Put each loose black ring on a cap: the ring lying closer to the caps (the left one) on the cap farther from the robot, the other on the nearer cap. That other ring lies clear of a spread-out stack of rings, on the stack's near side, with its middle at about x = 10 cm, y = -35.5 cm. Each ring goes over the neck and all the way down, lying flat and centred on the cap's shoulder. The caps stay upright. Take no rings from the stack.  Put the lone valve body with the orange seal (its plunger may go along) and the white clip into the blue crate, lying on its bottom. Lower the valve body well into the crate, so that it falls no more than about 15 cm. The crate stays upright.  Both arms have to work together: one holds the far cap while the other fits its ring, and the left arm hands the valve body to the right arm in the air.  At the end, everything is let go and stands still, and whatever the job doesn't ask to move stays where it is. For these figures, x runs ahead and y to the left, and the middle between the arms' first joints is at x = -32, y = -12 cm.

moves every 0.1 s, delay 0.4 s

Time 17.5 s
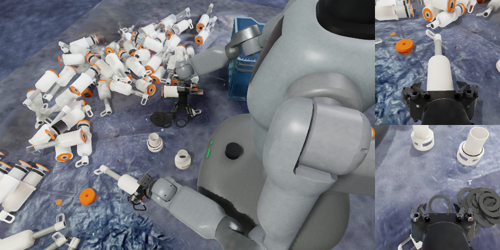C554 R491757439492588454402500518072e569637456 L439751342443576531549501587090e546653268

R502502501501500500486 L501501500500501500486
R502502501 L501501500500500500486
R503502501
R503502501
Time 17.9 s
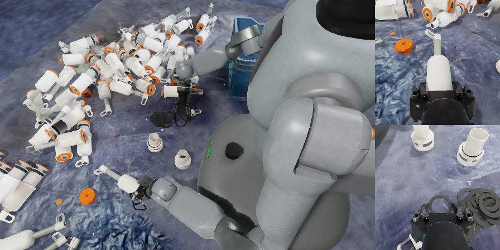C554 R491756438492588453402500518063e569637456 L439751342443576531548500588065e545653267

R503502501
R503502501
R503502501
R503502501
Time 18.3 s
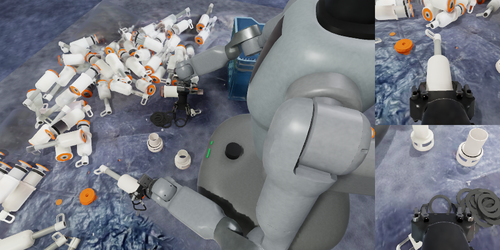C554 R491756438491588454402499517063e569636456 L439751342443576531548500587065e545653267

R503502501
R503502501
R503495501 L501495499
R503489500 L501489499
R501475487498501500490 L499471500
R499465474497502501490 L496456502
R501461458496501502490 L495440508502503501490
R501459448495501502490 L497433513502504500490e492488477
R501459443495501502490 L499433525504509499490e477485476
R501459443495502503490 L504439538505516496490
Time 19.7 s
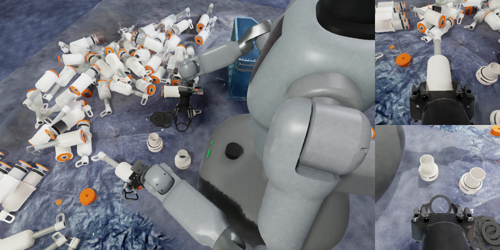C554 R493736415488585449403501523063e584635461 L443723348452579538556494583065e539646255

R502495454491505503490 L509481543505522492490
R500497463493504502490e510514483 L509482542505521491490e445470526
R499504477496502501490 L509480544505521491490e449473535
R497508484497501501490 L507480544505521492490
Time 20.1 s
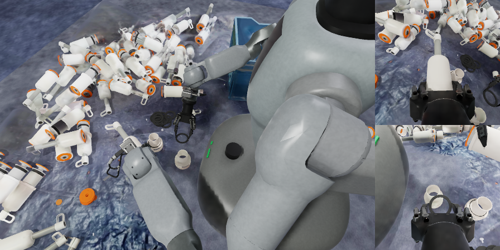C554 R494727391481578441405500530063e591637458 L448709369478579557577479560065e509630249

R498511493 L507483541504520492490
R500511496 L505485537504517492490
R499506499 L502487530503513494490e473480542
R499502500 L501490524502510496490e477479537
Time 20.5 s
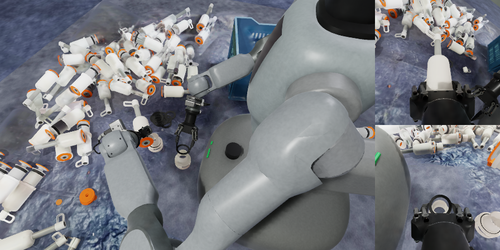C554 R495728378477573436406500534063e594642452 L455700388509574566588463529065e488619261

R498499499 L499494514501507498490
R498499499 L499496509501504498490
R498499499 L498498503
R498499500 L498497502e496493503
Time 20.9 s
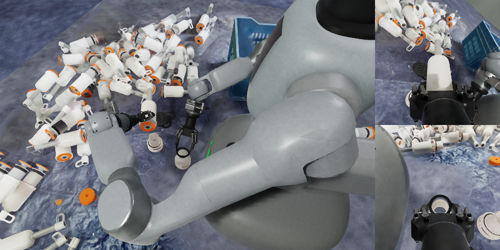C554 R495732377477573435406500534063e593644451 L459694404533568566587452505065e477614279

R498499500 L500497501e497494501
R498499500 L499498500
R498498500 L500498500
R499498500 L500498500
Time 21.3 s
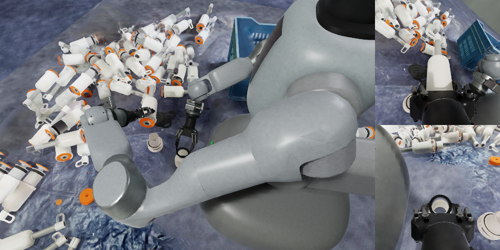C554 R495732377477573435406500534063e593644450 L459693407539566564586450500065e474611286

L500497500
L500497500
L500498500
L500497501
L500497501
L500497501
L500497501
L500497501
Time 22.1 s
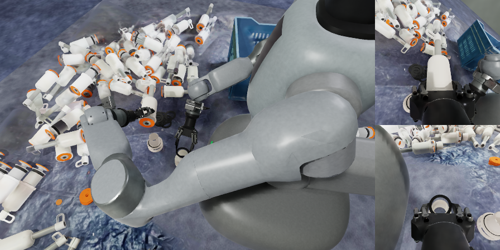C554 R495731377477572435406500534063e593644450 L459693407538566564586450500065e473610286

L501498500
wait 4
R501503500
R501505500
R501507500
R500507498
R500507497
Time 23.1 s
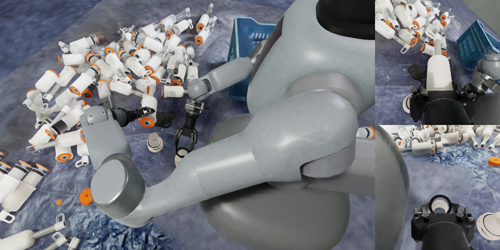C554 R495731377476572435406500534063e593644450 L459693407539566564586450500065e473610286

R500507496
R499508497
R499508497502500499490
R499508499505500499490
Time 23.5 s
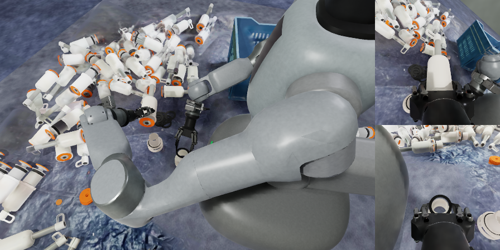C554 R495733377476572435406500534063e593644450 L459693407538566564586450500065e473610286

R498506498505500499490
R499506497505500499490
R498506497505500499490
R499503496
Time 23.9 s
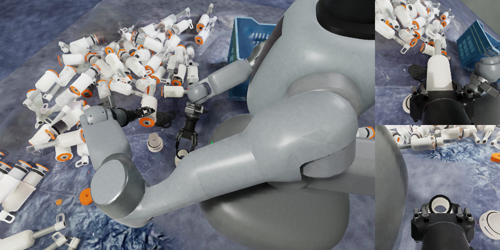C554 R495737377477574437406500535063e592645449 L459693407538566564586450500065e473610286

R498503497503499499490
R498506499504500498490
R498504497503500499490
R501506498503499499490
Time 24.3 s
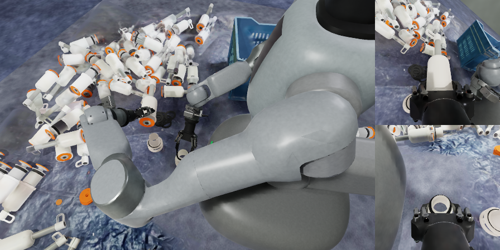C554 R495739377479579443406500535063e590646448 L459693407538566564586450500065e473610286

R500507499504499499490
R499506498504500499490
R499507497503500499490
R499507498503500499490
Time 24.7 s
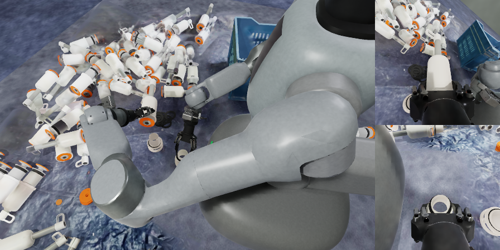C554 R495741376480582447406500535063e589646447 L459693407538566564586450500065e473610286

R498508499504500499490
R499505499
R499504498502500499490
R499507500503500499490
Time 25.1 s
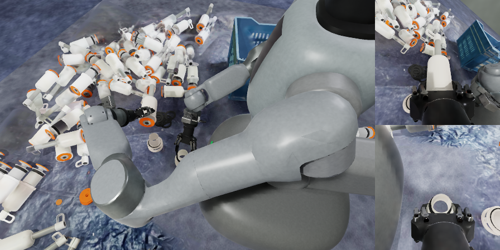C554 R495744376482585451406500535063e587647446 L459693407538566564586450500065e473610286

R499506498
R499504499501500499514
R499502500501500500514
R499501499501500500511e501503495
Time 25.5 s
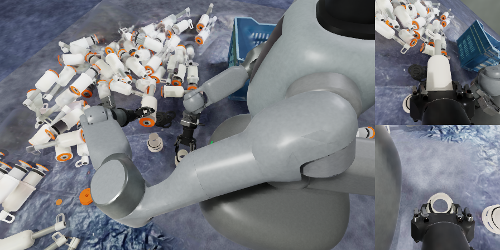C554 R495746376483587455406500535063e585647445 L459693407538566564586450500065e473610286

Re502503495
R500499497
hold
hold
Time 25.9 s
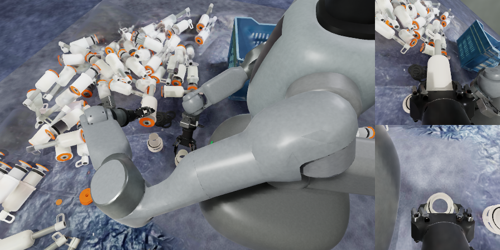C554 R495747377484588456406500535074e584648444 L459693407538566564586450500065e473610286

hold
hold
hold
hold
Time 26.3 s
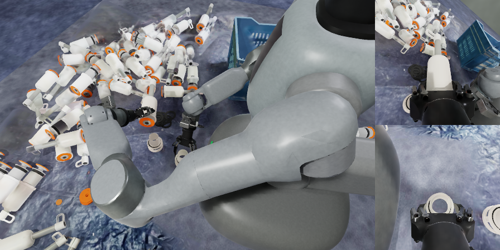C554 R495747376484588456406500535076e585648443 L459693407538566564586450500065e473610286

R500494500
R500487501
R501471505
R501459508
R498451511497503501500
R496449514494507501500
R495459518488515501521e534496504
R492468520482521500521e543501494
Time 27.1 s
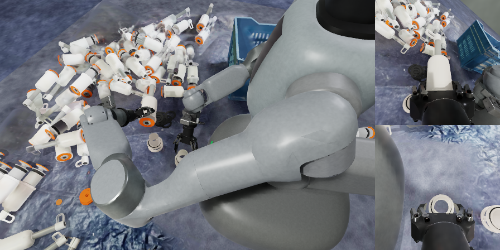C554 R496740377485589456406501535076e587647446 L459693407538566564586450500065e473610286

R491477522480525499515
R487479524481526500500
R490483521480526500500
R489483519479526500500
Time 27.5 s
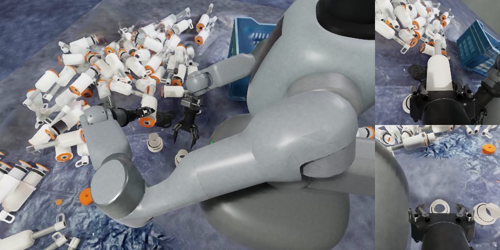C554 R495721380477581446413508548087e596644449 L459693407538566564586450500065e473610286

R491485519479526499500
R491485518479527499500
R491486517479527499500
R492486516479526500500e525503463
